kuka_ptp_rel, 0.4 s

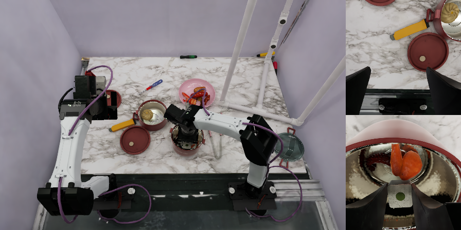R joints 53 107 79 -57 13 62, 206 -31 56, 21 -7 -98, -15 -99 4, 38. L joints -1 67 73 -62 -1 0, 259 310 225, 57 1 -82, 2 -100 0, 86. Camera -169 51 972, 49 -2 -87, -1 -100 1

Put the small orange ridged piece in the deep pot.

R: PTP_REL {A1 0.09, A2 -0.44, A3 -0.54, A4 0.44, A5 0.07, A6 -0.02}
R: GRIP(52.8)
